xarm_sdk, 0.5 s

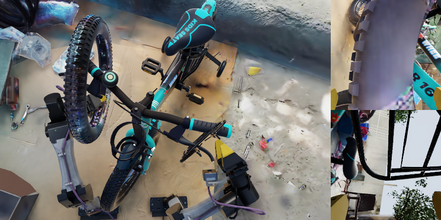R 233 -267 621, 86 49 17, -29 18 94, 80. L 451 135 375, 47 -86 -20, 1 -23 97, 92. Camera 156 -3 1309, 27 -13 -95, -3 -99 13
right.set_servo_cartesian([232.8, -266.8, 621.2, 79.9, 16.9, 116.5])
right.set_gripper_position(730)
left.set_servo_cartesian([451.3, 134.9, 375.5, 101.9, -5.6, 27.6])
left.set_gripper_position(839)

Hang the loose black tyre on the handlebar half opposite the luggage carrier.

right.set_servo_cartesian([230.4, -263.7, 627.2, 77.8, 17.2, 116.4])
left.set_servo_cartesian([447.4, 171.2, 384.1, 99.6, -5.8, 27.7])
left.set_gripper_position(850)
